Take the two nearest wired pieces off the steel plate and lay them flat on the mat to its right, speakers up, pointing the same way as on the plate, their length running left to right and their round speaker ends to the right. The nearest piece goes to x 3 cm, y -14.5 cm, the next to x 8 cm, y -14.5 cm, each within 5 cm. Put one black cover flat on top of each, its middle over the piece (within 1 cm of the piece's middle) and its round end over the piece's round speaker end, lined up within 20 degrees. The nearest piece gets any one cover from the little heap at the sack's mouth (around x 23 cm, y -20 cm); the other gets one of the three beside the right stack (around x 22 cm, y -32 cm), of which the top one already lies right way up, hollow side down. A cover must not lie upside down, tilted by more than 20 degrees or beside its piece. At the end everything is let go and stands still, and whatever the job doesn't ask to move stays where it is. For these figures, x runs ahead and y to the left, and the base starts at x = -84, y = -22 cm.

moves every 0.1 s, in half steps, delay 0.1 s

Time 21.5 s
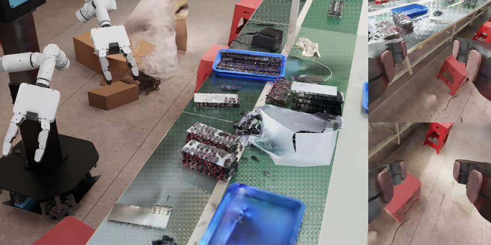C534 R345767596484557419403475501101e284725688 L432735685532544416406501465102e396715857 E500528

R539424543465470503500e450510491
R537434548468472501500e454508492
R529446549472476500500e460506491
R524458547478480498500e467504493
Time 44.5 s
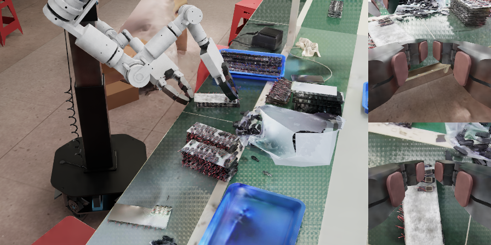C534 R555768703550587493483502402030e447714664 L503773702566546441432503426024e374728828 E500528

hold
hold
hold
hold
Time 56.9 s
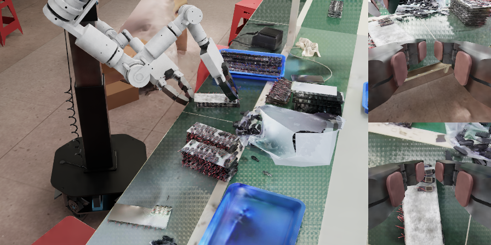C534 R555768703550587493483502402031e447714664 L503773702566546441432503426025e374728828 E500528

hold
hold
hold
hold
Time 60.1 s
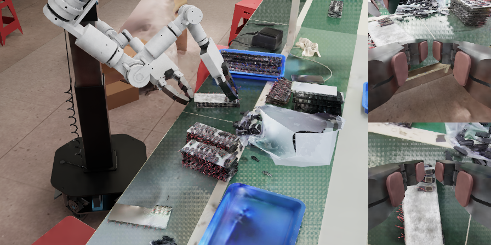C534 R555768703550587493483502402031e447714664 L503773702566546441432503426024e374728828 E500528

hold
hold
hold
hold
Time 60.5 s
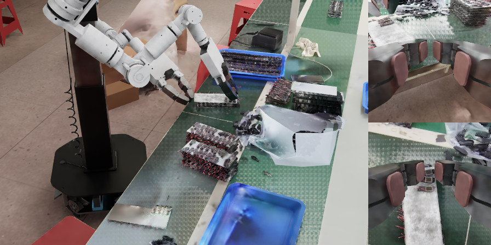C534 R555768703550587493483502402030e447714664 L503773702566546441432503426023e374728828 E500528

hold
hold
hold
hold
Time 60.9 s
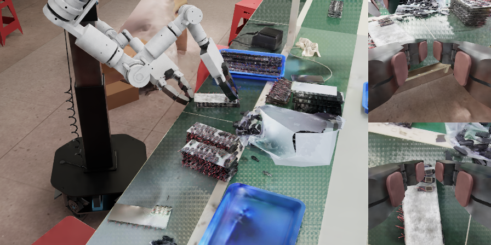C534 R555768703550587493483502402031e447714664 L503773702566546441432503426023e374728828 E500528

hold
hold
hold
hold
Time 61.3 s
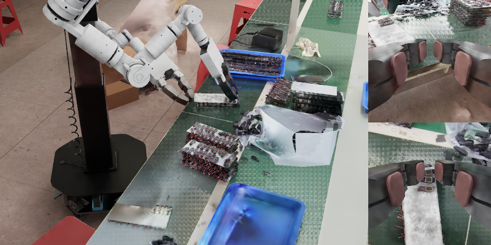C534 R555768703550587493483502402030e447714664 L503773702566546441432503426025e374728828 E500528

hold
hold
hold
hold
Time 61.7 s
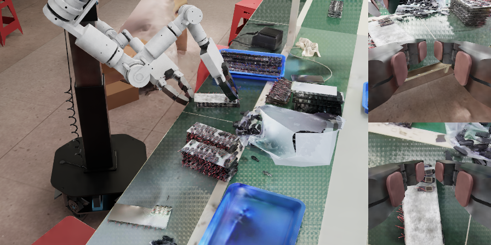C534 R555768703550587493483502402031e447714664 L503773702566546441432503426024e374728828 E500528

hold
hold
hold
hold
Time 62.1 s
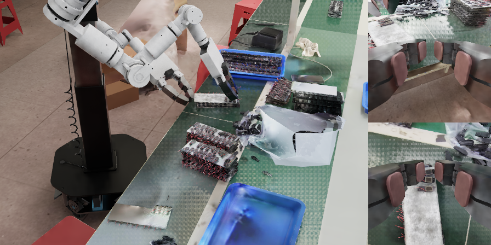C534 R555768703550587493483502402030e447714664 L503773702566546441432503426025e374728828 E500528

hold
hold
hold
hold
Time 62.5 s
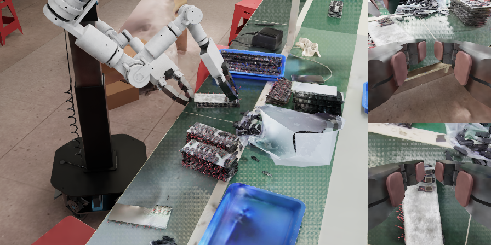C534 R555768703550587493483502402031e447714664 L503773702566546441432503426026e374728828 E500528

hold
hold
hold
hold
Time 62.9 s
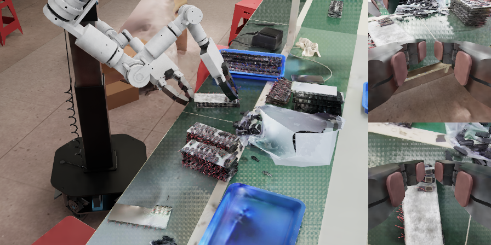C534 R555768703550587493483502402030e447714664 L503773702566546441432503426026e374728828 E500528

hold
hold
hold
hold
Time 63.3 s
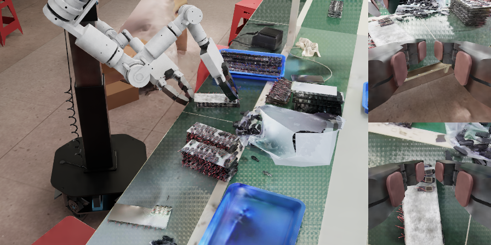C534 R555768703550587493483502402031e447714664 L503773702566546441432503426026e374728828 E500528

hold
hold
hold
hold
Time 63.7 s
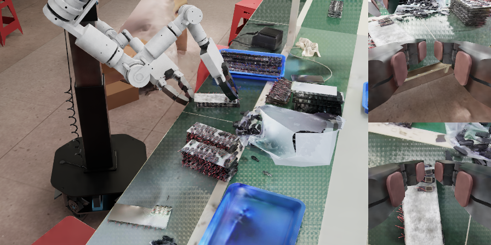C534 R555768703550587493483502402030e447714664 L503773702566546441432503426026e374728828 E500528

hold
hold
hold
hold
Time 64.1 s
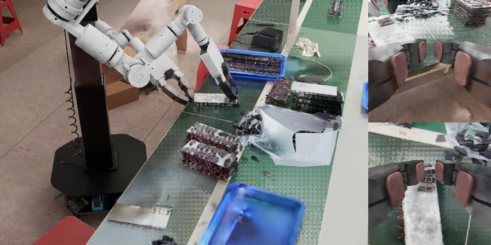C534 R555768703550587493483502402031e447714664 L503773702566546441432503426026e374728828 E500528

hold
hold
hold
hold
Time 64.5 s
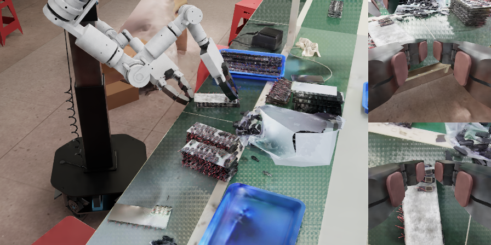C534 R555768703550587493483502402030e447714664 L503773702566546441432503426025e374728828 E500528

hold
hold
hold
hold
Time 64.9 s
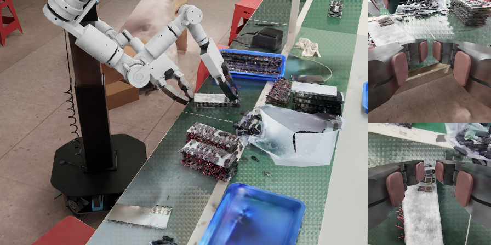C534 R555768703550587493483502402031e447714664 L503773702566546441432503426024e374728828 E500528

hold
hold
hold
hold
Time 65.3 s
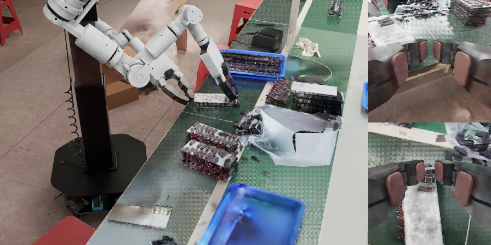C534 R555768703550587493483502402030e447714664 L503773702566546441432503426024e374728828 E500528

hold
hold
hold
hold
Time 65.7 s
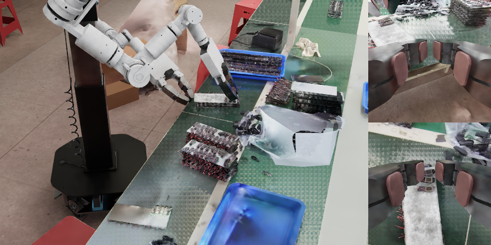C534 R555768703550587493483502402031e447714664 L503773702566546441432503426023e374728828 E500528

hold
hold
hold
hold
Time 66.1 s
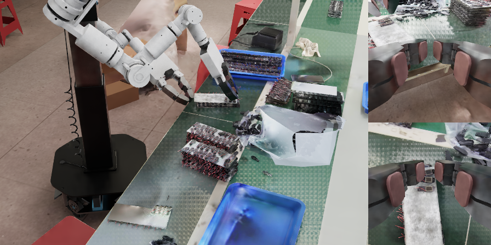C534 R555768703550587493483502402030e447714664 L503773702566546441432503426024e374728828 E500528

hold
hold
hold
hold
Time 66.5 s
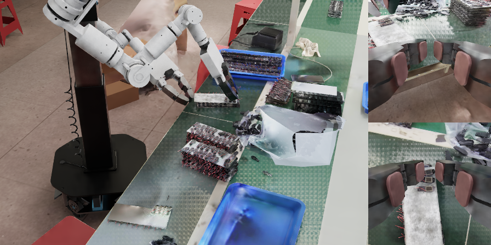C534 R555768703550587493483502402031e447714664 L503773702566546441432503426024e374728828 E500528

hold
hold
hold
hold
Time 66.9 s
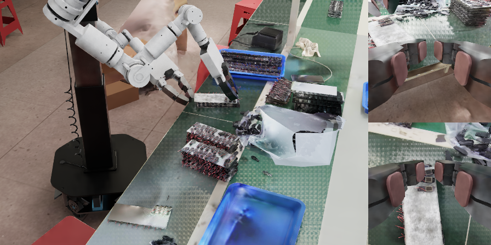C534 R555768703550587493483502402030e447714664 L503773702566546441432503426026e374728828 E500528

hold
hold
hold
hold
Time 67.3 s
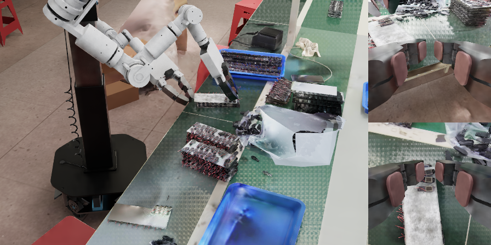C534 R555768703550587493483502402031e447714664 L503773702566546441432503426025e374728828 E500528

hold
hold
hold
hold
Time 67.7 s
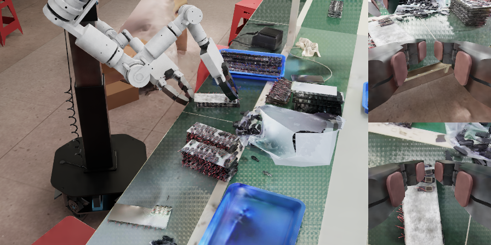C534 R555768703550587493483502402030e447714664 L503773702566546441432503426025e374728828 E500528

hold
hold
hold
hold
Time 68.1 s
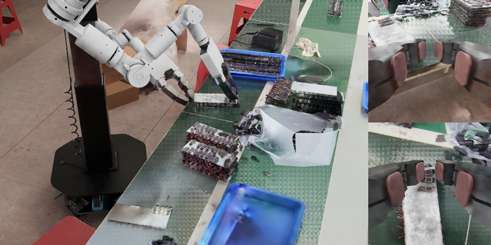C534 R555768703550587493483502402031e447714664 L503773702566546441432503426026e374728828 E500528

hold
hold
hold
hold
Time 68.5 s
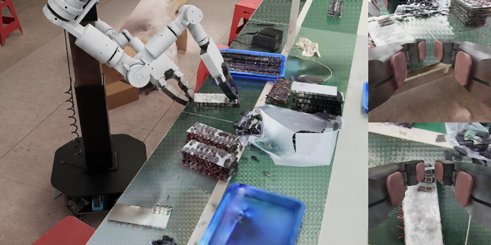C534 R555768703550587493483502402030e447714664 L503773702566546441432503426026e374728828 E500528

hold
hold
hold
hold
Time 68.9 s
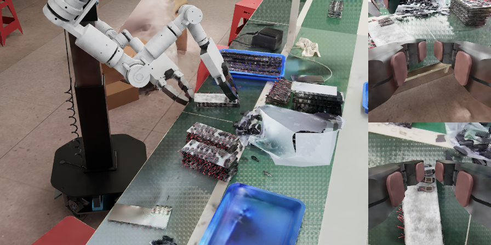C534 R555768703550587493483502402031e447714664 L503773702566546441432503426026e374728828 E500528

hold
hold
hold
hold
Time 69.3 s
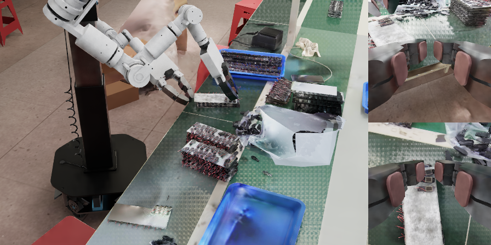C534 R555768703550587493483502402030e447714664 L503773702566546441432503426026e374728828 E500528

hold
hold
hold
hold
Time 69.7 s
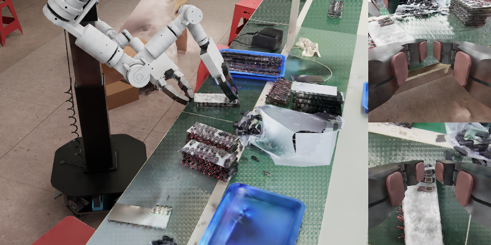C534 R555768703550587493483502402031e447714664 L503773702566546441432503426025e374728828 E500528

hold
hold
hold
hold
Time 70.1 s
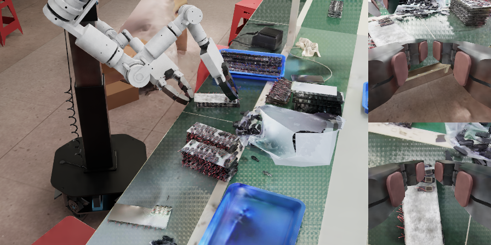C534 R555768703550587493483502402030e447714664 L503773702566546441432503426023e374728828 E500528

hold
hold
hold
hold
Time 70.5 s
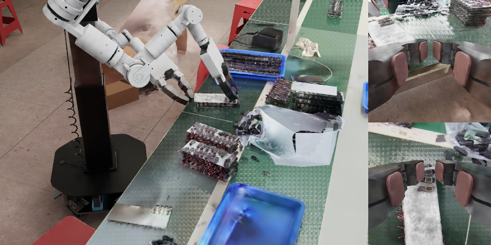C534 R555768703550587493483502402031e447714664 L503773702566546441432503426024e374728828 E500528

hold
hold
hold
hold
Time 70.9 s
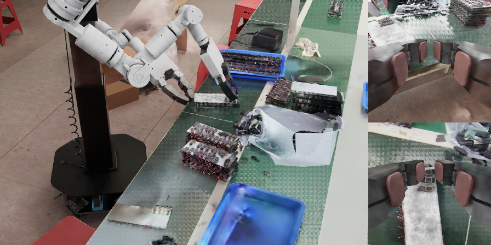C534 R555768703550587493483502402030e447714664 L503773702566546441432503426023e374728828 E500528

hold
hold
hold
hold
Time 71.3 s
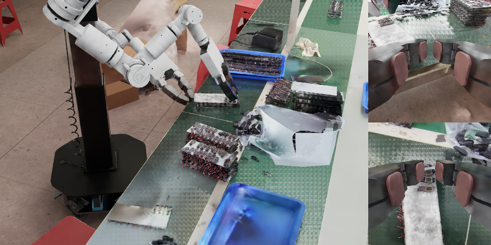C534 R555768703550587493483502402031e447714664 L503773702566546441432503426023e374728828 E500528

hold
hold
hold
hold
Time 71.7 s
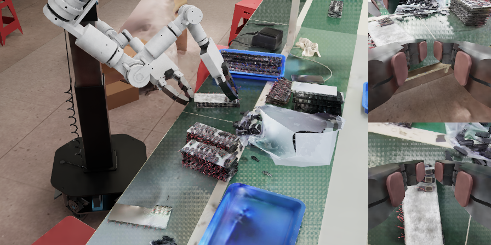C534 R555768703550587493483502402030e447714664 L503773702566546441432503426024e374728828 E500528

hold
hold
hold
hold
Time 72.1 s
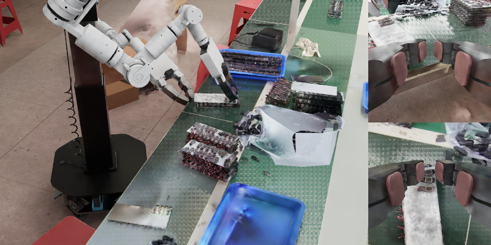C534 R555768703550587493483502402031e447714664 L503773702566546441432503426024e374728828 E500528

hold
hold
hold
hold
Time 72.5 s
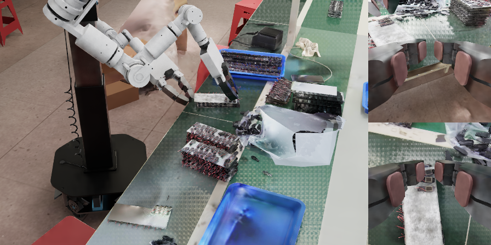C534 R555768703550587493483502402030e447714664 L503773702566546441432503426025e374728828 E500528

hold
hold
hold
hold
